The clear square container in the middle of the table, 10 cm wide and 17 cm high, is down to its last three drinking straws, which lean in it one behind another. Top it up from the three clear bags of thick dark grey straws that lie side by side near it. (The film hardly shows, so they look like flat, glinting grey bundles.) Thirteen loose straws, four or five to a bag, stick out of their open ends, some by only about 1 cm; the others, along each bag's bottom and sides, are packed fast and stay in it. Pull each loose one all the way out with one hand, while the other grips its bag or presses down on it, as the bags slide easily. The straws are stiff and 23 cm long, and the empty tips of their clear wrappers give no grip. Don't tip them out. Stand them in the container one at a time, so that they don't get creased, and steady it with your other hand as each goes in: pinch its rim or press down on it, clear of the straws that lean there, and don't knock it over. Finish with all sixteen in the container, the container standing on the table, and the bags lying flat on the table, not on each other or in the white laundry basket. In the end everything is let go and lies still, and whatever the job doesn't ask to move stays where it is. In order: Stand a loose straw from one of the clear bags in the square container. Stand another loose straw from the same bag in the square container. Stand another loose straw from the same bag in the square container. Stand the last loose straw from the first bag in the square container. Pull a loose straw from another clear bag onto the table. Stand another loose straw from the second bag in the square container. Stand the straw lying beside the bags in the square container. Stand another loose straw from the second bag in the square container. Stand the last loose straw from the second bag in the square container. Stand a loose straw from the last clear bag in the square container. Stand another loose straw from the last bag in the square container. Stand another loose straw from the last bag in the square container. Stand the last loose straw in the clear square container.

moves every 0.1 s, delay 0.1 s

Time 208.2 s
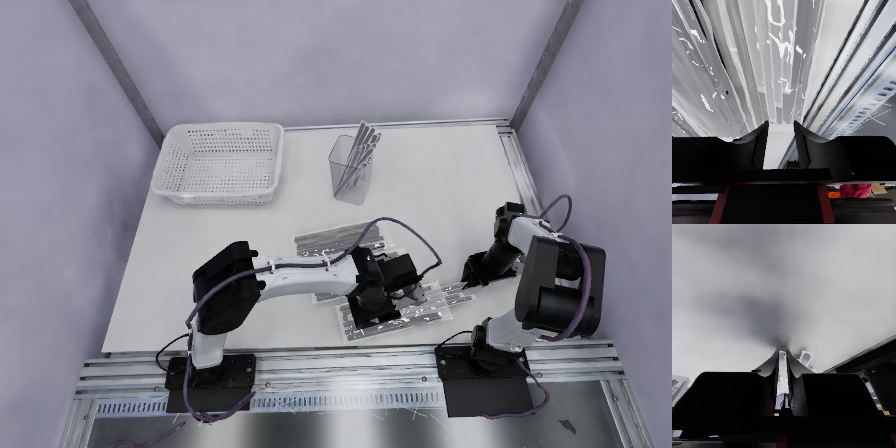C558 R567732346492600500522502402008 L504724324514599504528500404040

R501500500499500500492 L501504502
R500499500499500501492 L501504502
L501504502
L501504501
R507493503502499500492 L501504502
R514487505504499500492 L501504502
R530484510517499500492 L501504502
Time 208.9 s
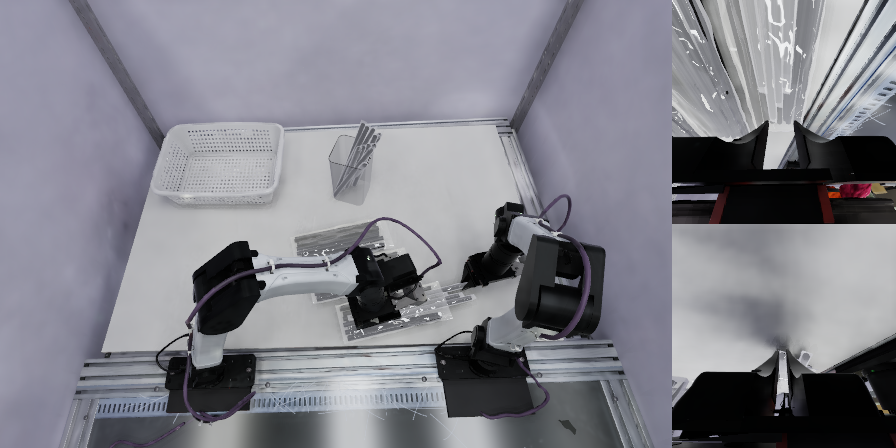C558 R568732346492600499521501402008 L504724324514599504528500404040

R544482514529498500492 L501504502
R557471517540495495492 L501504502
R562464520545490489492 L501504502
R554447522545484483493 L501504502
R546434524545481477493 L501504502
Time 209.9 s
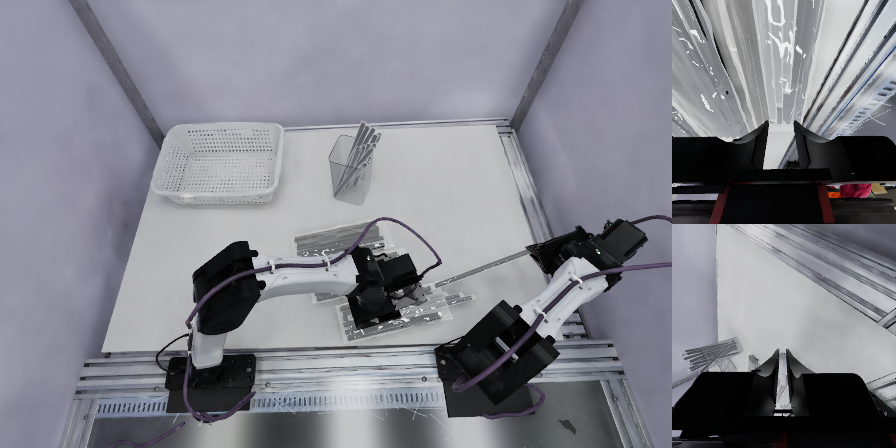C558 R597692354510562578548565441009 L504724324514599504527500404040

R462404512541467481492 L499486507503495496500
R459404514541467482492 L498465517507488492500
R457404516541468482492 L497443527511482487500
R455405523539470481492 L497418539516474482500
R453403529539472481492 L495400549519468479500
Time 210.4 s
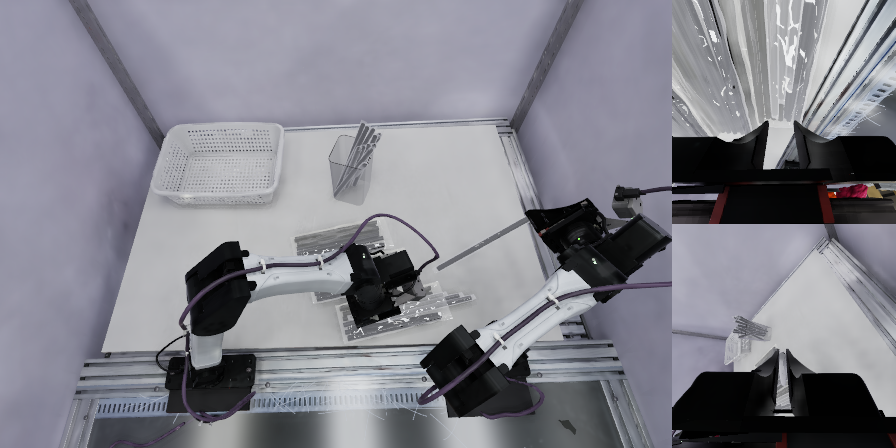C558 R585662359489523597571570491009 L503716327520597510536502407040

R450405538537475482492 L493396561521465478500
R453407542536479484492 L491399568521464478500
R457410548534485485492 L483414577519465480500
R463415553532490487492 L477424584518466481500
R466419556531493489492 L473437592517470483500
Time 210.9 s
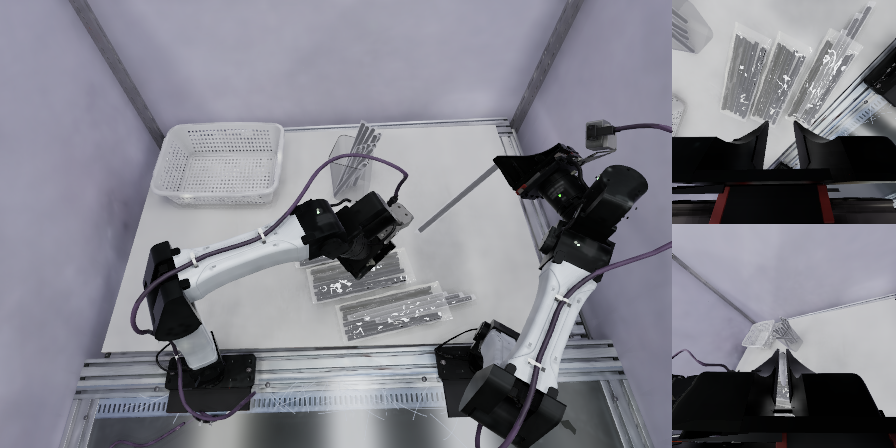C558 R562635375455495589573555540009 L501684351534585540569507428040

R466420555532495490492 L473444597518473483500
R468422552532495490492 L476451601518477483500
R467421547533495490492 L479458604518481484500
R476431534530497491492 L482464606518483485500
R484444523526499493492 L484468606517485486500
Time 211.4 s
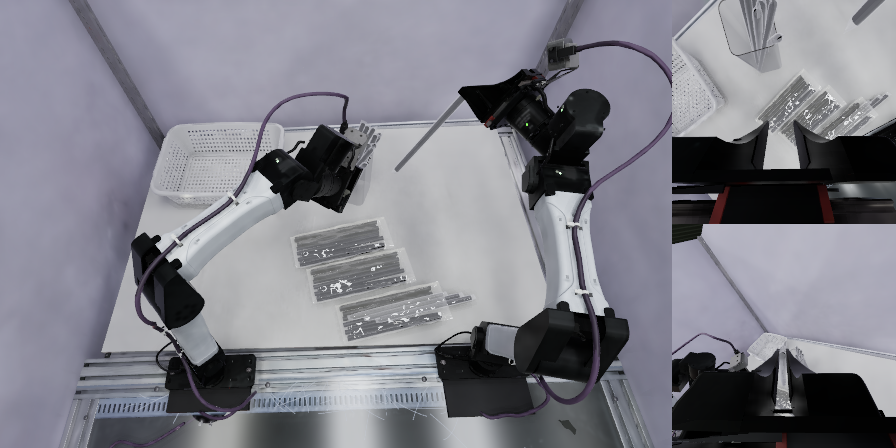C558 R546615399441479578568539562009 L488673387529573562589504454040

R494461508520502495492 L491475605516487486500
R499469499516503496492 L497480605515489487500
R502475495514503497492 L508494593512493490500
R503477495512503497492 L515507581509496493500
R503477495512503497492 L516507557506499495500
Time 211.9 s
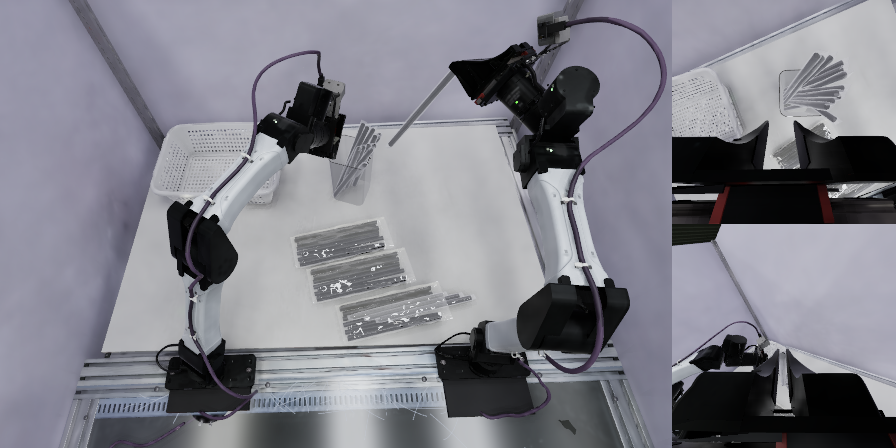C558 R544611402440474576569532565008 L486679425525565572595499468040

R502478495512503497492 L513499541506500496500
R502480495510502498492 L505486523506500496500
R502485496508502498492 L499477513507499497500
R501490496505501499492 L495476508506499497500
R500495497 L495476508506499497500
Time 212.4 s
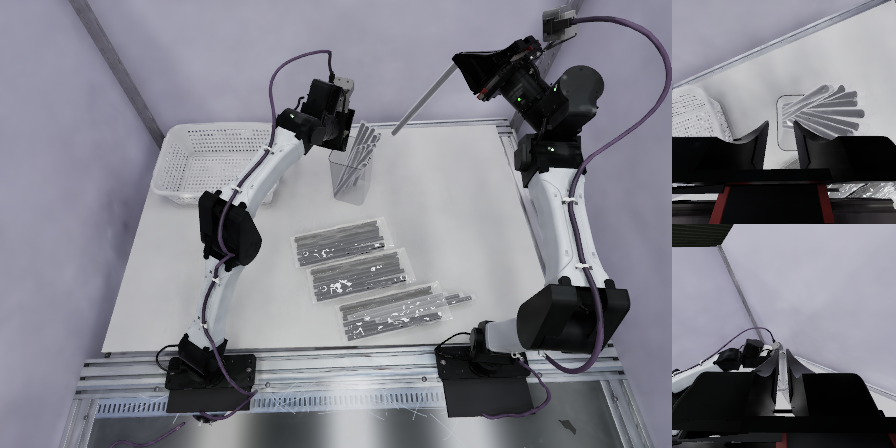C558 R545606401441469575571525566008 L490683431527565571594498466040

R500498498 L495476508506498497500
R500500498 L495476508506498497500
L494482508504498498500
R499501498 L495491506
L496507503498499501500
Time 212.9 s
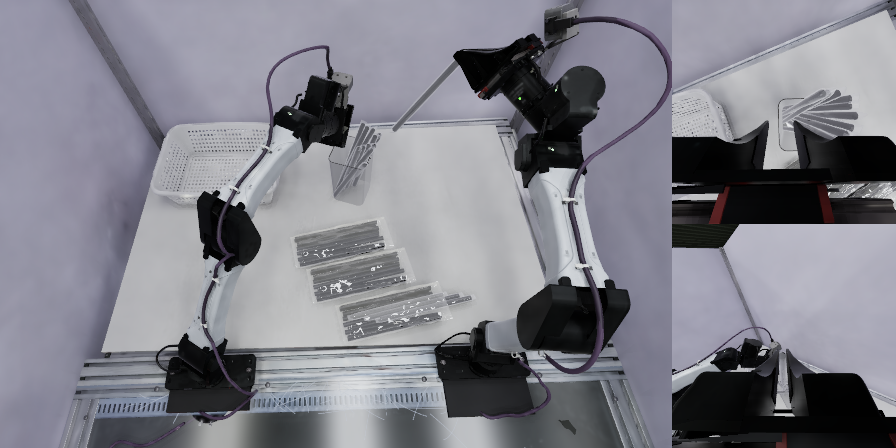C558 R545605401441468574571523566008 L490679433528562574594498467040

L498523501494500503500
R500503501 L499533500492500504500
R500504502 L499541500490500504500
R500504502 L498540498490500504500
R500504502 L498533498491499503500
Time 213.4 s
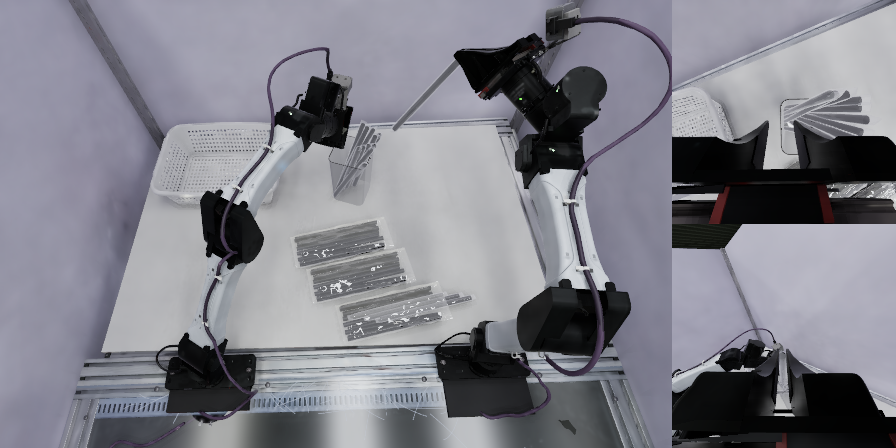C558 R545605400441467574571523567008 L489687433526567570594498467040

R500504502 L499520499494499502500
R500504502 L500511500497499501500
R500504502 L500508500
R500504502 L499508499
R500503502 L499509499
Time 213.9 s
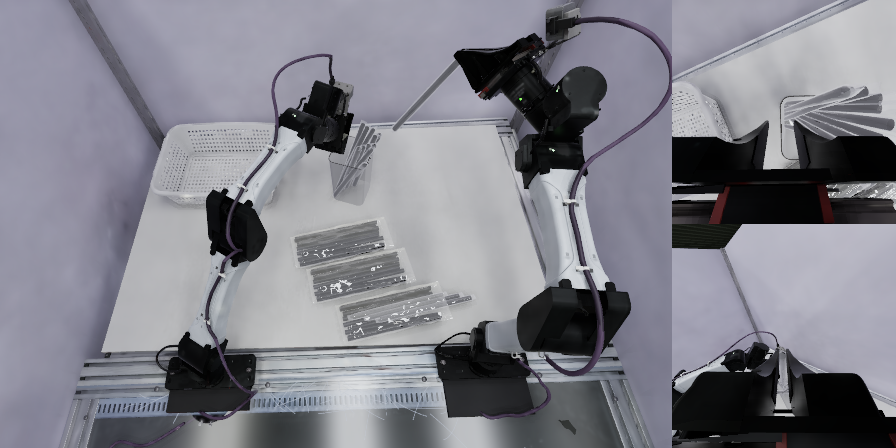C558 R545605400441467574571523567008 L489690433525569568594499467040

R500503502 L499509499
R500503501 L499509499
R500502501 L499508499
R501502501 L499508499
R500502501 L499508499
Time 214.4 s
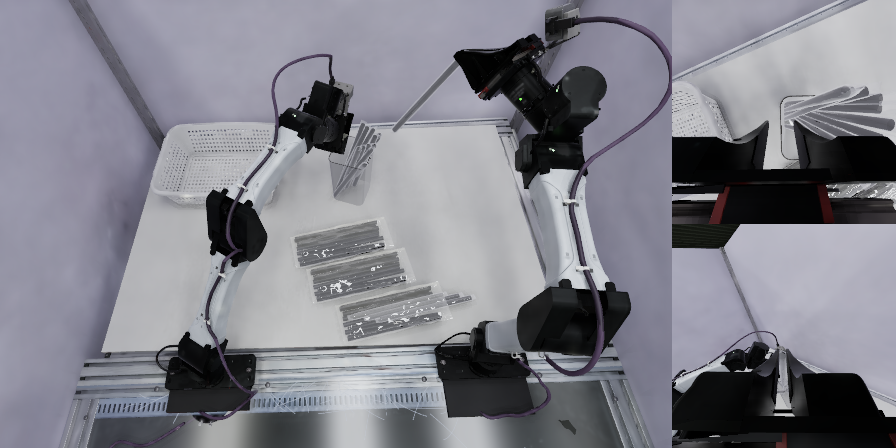C558 R545605400441468574571523566008 L489690433524570567594499467040

L499507499
L500505500
L500502500
R501502501
hold
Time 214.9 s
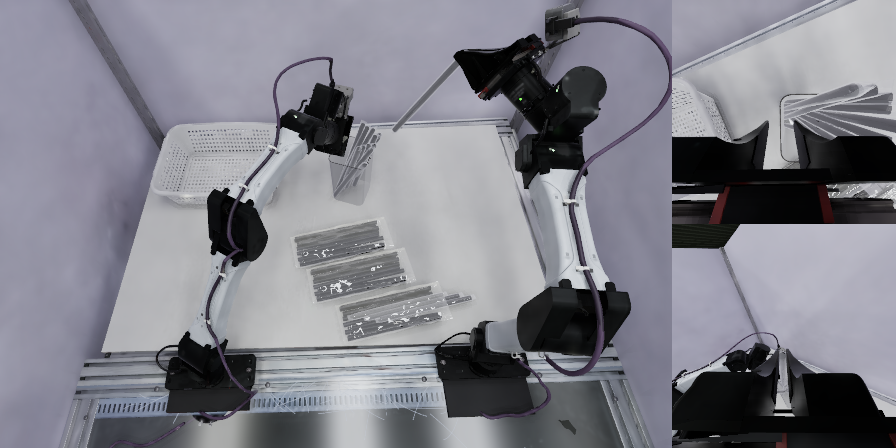C558 R545605401441468574571523566008 L489692432524571566595499468040

hold
hold
hold
hold
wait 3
R496501507500502499492 L500498500500500500460
